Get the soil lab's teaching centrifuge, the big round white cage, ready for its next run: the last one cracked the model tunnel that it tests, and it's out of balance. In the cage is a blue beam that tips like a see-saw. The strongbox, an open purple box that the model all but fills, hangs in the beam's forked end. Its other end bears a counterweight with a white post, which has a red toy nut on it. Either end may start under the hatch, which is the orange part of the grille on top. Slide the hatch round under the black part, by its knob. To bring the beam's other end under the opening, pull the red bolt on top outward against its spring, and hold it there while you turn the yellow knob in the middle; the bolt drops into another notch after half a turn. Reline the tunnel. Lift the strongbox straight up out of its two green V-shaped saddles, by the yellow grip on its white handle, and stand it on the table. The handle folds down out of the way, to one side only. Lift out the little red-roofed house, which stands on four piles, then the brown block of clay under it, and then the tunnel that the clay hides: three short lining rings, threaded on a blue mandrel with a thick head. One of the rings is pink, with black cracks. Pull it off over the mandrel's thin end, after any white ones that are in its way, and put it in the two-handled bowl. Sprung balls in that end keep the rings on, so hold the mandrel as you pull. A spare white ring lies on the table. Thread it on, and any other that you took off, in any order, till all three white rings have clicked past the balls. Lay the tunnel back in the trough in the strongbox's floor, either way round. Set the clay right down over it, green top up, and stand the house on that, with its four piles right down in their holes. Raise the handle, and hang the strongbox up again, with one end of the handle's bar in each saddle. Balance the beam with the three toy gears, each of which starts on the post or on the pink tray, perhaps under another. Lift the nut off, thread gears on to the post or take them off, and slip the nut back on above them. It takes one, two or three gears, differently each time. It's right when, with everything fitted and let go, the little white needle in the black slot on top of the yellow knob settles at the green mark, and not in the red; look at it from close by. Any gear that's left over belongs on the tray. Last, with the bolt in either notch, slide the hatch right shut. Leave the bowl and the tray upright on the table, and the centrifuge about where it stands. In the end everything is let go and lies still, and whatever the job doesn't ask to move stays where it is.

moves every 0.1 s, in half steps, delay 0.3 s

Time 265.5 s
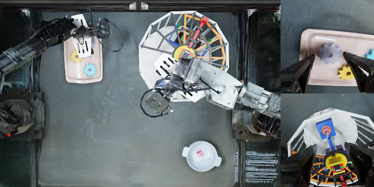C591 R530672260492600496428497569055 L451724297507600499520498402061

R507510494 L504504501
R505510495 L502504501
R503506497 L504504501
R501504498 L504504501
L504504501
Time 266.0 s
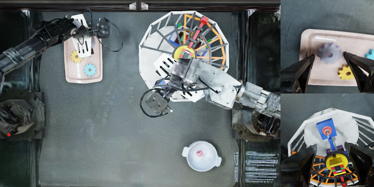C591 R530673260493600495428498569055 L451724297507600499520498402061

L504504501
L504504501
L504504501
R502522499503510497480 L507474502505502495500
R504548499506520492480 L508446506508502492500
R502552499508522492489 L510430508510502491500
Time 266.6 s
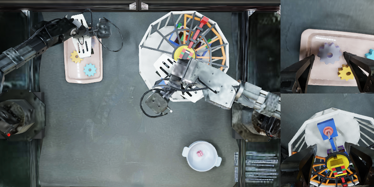C591 R530673260494600494427499569055 L451724297507600499520498402061

R502552501505514495500 L507444504509502494500
R501550504503508497500 L505466503507502494500
R501546504504506499500 L504478501505502495500
R501540502 L502484499
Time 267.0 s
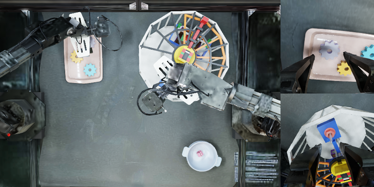C591 R531681259498600497435501576036 L452718298510599502519500402061

R500532500 L504484501
R501524502 L504486501
R499514502 L502486501
R499514502 L504486501
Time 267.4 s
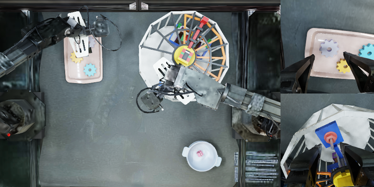C591 R531689259499600499437500578036 L452716298511599503519501402061

R499514502 L504488501
R499516502 L504488501
R499516502 L502488501
R501514502 L502492501
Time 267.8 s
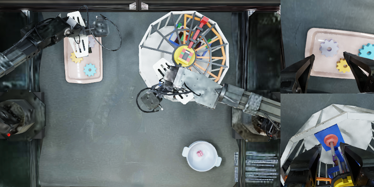C591 R531692259499600499437500578036 L452715298512599503519501402061

R501506502 L502496501
hold
hold
hold
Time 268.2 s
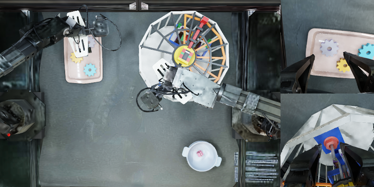C591 R531694259499600499437500578036 L452714298513599504519502402061

R499500502502502499479 L498528499497500503500
R501500502500502500479 L497558497493500506500
R498500501500502500488 L495558495494500508500
R498500501500500500492 L496550493493500506500
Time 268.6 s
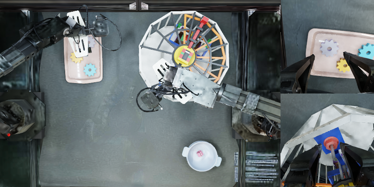C591 R531694260499600499438500578031 L452714298513599504519502402061

R498498501500500500492 L497546497495500505500
R500500500500500500492 L497534497
L497522497
R492472502501500504490 L497514495
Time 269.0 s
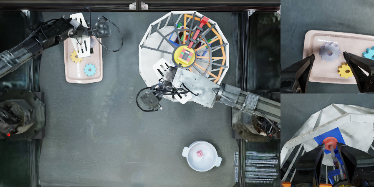C591 R532695260499600499438500578024 L452721298511599502519500402061

R489448505504500507490 L497512495
R489428507504500507490 L497512495
R495416505502500508490 L497510497
R497406503502500506490 L499506498
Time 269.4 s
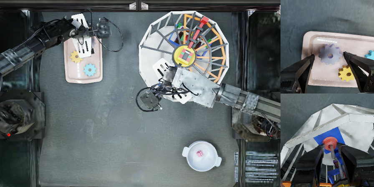C591 R531693260499600499438500578024 L452723298510599501519500402061

R496398501502500508490
R495418497502500508490
R468444490501500504490
R441460480 L498504499
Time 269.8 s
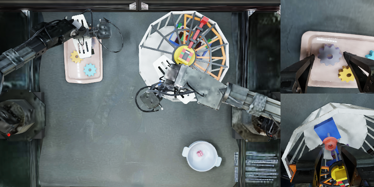C591 R531684261499600500438499579024 L452724298509600501518499402061

R429474475501498498490
R425482474
R423486475
R419488476502500499490
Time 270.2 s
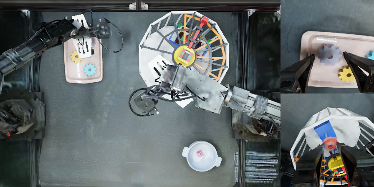C591 R527674259498600500438498579024 L452724298509600501518499402061

R446488485
R453504485
R445518486504502501490
R437528481
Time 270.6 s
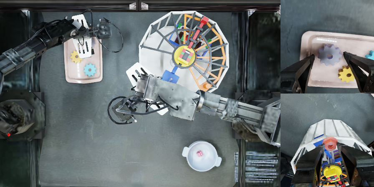C591 R512672254500600501437499578024 L452724298509600501518499402061

R459544484502498499490
R480558493501498498490
R494570500
R500558500
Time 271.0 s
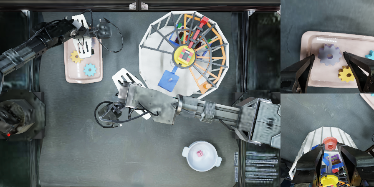C591 R503677251502600502438499578024 L452724298509600501518499402061

R501558502502500499490
R502566499
R502578501503500497490
R502550501
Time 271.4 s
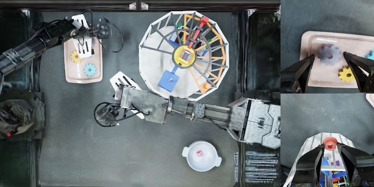C591 R501689250503600503437500578024 L452724298509600501518499402061

R502550499
R502558501
R502570501
R502548501
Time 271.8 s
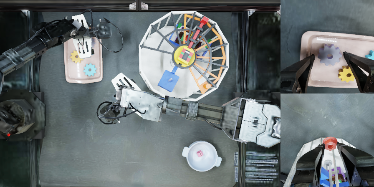C591 R502701250505600504437500578024 L452724298509600501518499402061

R500538500
R500534500502500499490
R501536502
R502530501
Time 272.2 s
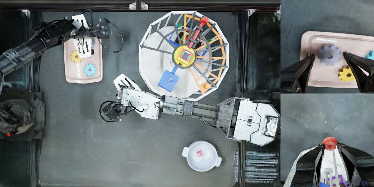C591 R502711250505600504437500578024 L452724298509600501518499402061

R502522501
R500512500
R500508500
R500508500
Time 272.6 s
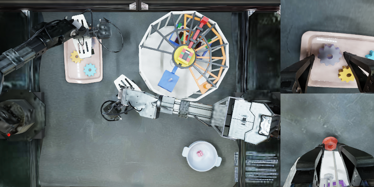C591 R502718250506600505437500578024 L452724298509600501518499402061

R502512499
R500512500
R500512500
R501506502
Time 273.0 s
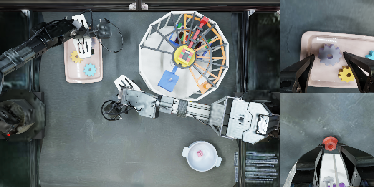C591 R502720250506600505437500578024 L452724298509600501518499402061

hold
R501496502
R502496499
R502496501
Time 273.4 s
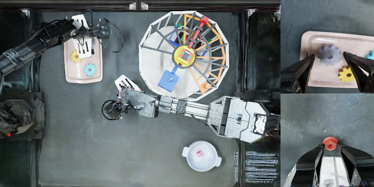C591 R502723250506600505437500578024 L452724298509600501518499402061

R500496500
R500494500
R500494500
R500494500 L503460505505500497500
R500494500 L509418512510500491500
R500494500 L508422506510500491500
R500494500 L505446503508500492500
R500494500 L500472500505500495500
R500494500 L500482500
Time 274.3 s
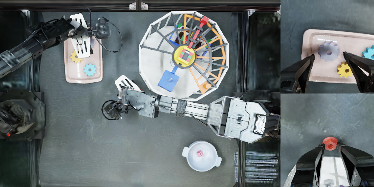C591 R502723250506600505437500578023 L452719298510599502518500402061

R500494500 L502484501
R500494500 L502486501
R500494500 L502486501
R500494500 L503486503
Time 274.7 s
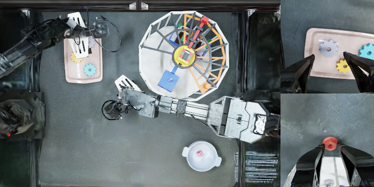C591 R502723250506600505437500578023 L452715297512599504518502402061

R500494500 L502490501
R500494500 L501494502
R500494500
R500494500
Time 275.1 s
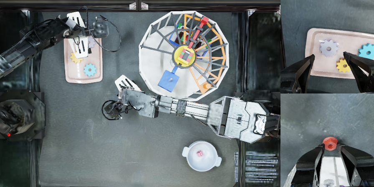C591 R502723250506600505437500578023 L452714298513599505518502402061

R500494500
R500494500
R500494500 L500516500497500503500
R500494500 L498532499495498503500
R500494500 L498540499495498505500
R500494500 L498540501495498505500
R500496500 L496538499495498505500
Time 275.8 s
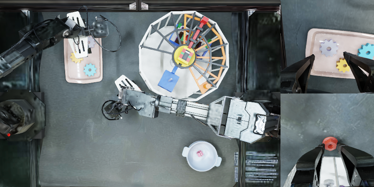C591 R502723250506600505437500578023 L452714298513599505518502402061

R500494500 L496528499
R500494500 L498524499
R500494500 L498526499497500503500
R500494500 L498528499
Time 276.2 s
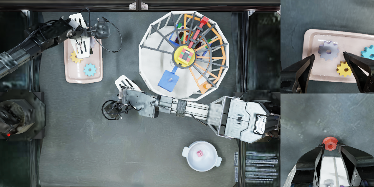C591 R502723250506600505437500578023 L452719297511599503519501402061

R500494500 L498528499495498503500
R500494500 L499524498
R500494500 L500516500
R500494500 L501512502
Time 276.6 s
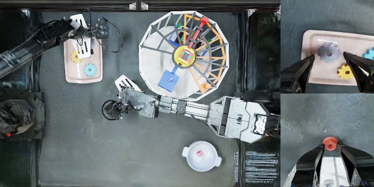C591 R502723250506600505437500578023 L452722297510599502519500402061

R500494500 L501510502
R500494500 L501508502
R500494500 L501508502
R500494500 L501508502
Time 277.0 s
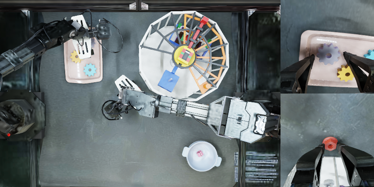C591 R502723250506600505437500578023 L452724297510600501519499402061

R500494500 L501504502
R500494500 L499504502
R500494500
R500494500 L504460509505500497500
R500494500 L510418514510500491500
R500494500 L507420511510500491500
R500494500 L499448502507500494500
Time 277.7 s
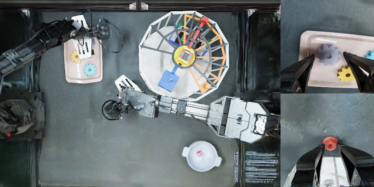C591 R502723250506600505437500578023 L452724297509600501519499402062

R500494500 L495476497
R500494500 L495486497
R500494500 L493490498
R498494501 L495492497
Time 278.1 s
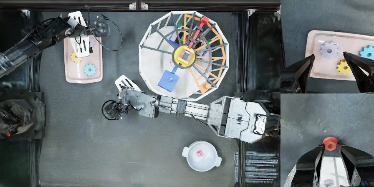C591 R502723250506600505437500578023 L453715298513599504519502402062

R498494501 L495492497
R500494500 L496494499
L496496501
hold
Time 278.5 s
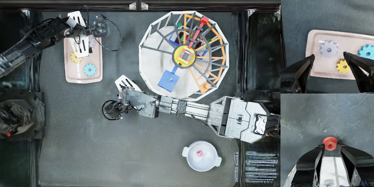C591 R502723250506600505437500578023 L453714298513599504519502402062

R498496501
R498496501
R498496501
hold
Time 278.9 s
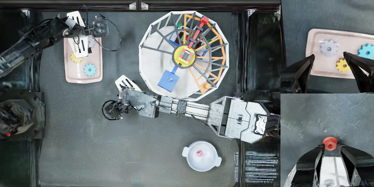C591 R502723250506600505437500578023 L452714298513599505519502402062

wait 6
L499518498497500503500
L499532496495500505500
L497542497493500506500
L499542496495500505500
L499536498
L499526498497500503500
L499524496
L501524498
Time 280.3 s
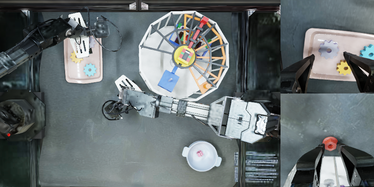C591 R502723250506600505437500578023 L452718298511599503519501402062

L499526498
L501526498497500503500
L499524496
L501518498
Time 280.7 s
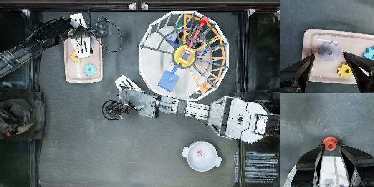C591 R502723250506600505437500578023 L452721298510599502519500402062

L502512499
L502510499
L502508499
L502508499
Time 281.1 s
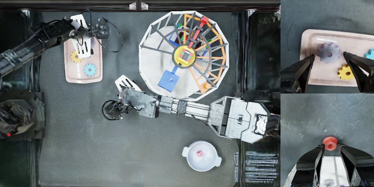C591 R502723250506600505437500578023 L451723297509600501519499402062

L502508499
L502506499
L504502501
L502504499
hold
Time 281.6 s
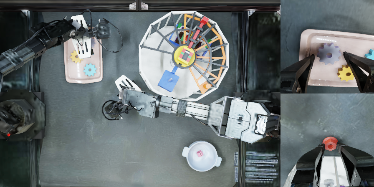C591 R502723250506600505437500578023 L451724297509600501519499402062

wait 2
L503494503500500500479
L505486505501500498479
L505486505501500498487
L503488505501500498489
L503468497503502497489
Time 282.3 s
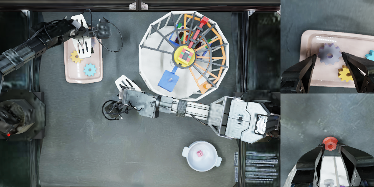C591 R502723250506600505437500578023 L452724298509600501519499402054

L499446490505502497489
L505416464505500497490
L510400435
L517394413
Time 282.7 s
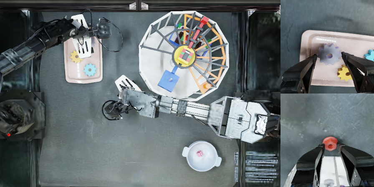C591 R502723250506600505437500578023 L452722297510600501519499402052

L517396407
L518392411501504498490
L519388414503504497490
L519388412
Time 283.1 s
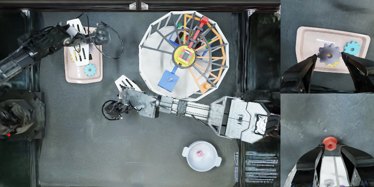C591 R502723250506600505437500578023 L454706287511599502521500402052

L520390412
L522402403
L523412399499502498490
L525430407
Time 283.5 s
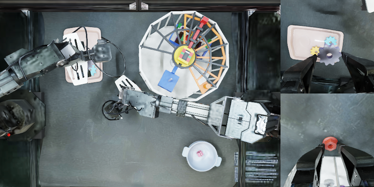C591 R502723250506600505437500578023 L457688272511599503520501402052

L524448417
L524460426
L516470450
L519480447
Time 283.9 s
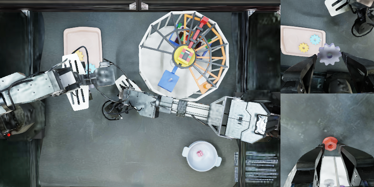C591 R502723250506600505437500578023 L462675255512599502520500402051

L524488442502500499490
L530492424501502502490
L523496444
L524502448
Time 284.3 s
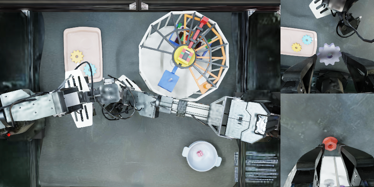C591 R502723250506600505437500578023 L465672244512599503520500402051

L529504443
L533508427
L527504443
L526508448
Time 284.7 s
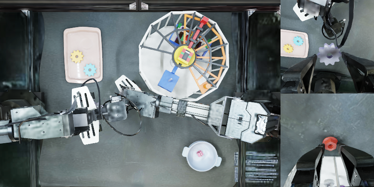C591 R502722250506600505437500578023 L469672234510599502520500402051

L531510444
L536512431
L528508447
L529516451
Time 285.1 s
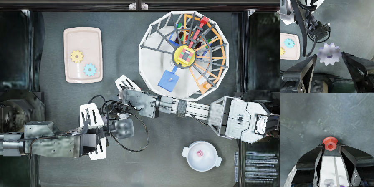C591 R502722250506600505437500578023 L474674223510599502520500402051

L535522452
L540530440500500500490
L530520455
L531530467
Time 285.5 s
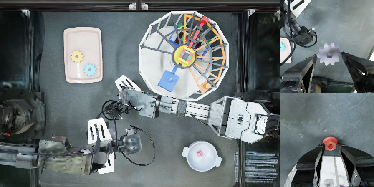C591 R502722250506600505437500578023 L479677213510599503520501402051

L537544474
L543556468
L531538475
L529542486
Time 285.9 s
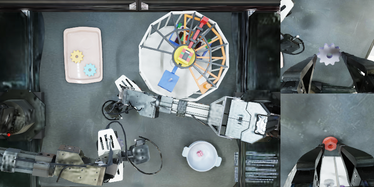C591 R502722250506600505437500578023 L484684205509600502520500402051

L534550497
L539564500
L530544505
L529544509
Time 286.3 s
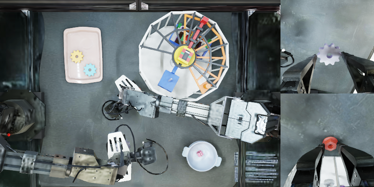C591 R502722250506600505437500578023 L489693201509600502519500402051

L535550514
L537562515
L530542513
L521536511
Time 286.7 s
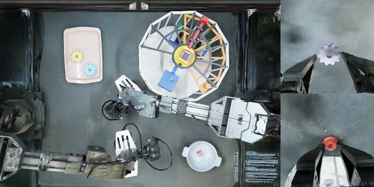C591 R502722250506600505437500578023 L494704200509600502519500402051

L517536510
L515534509
L509530512
L507522511
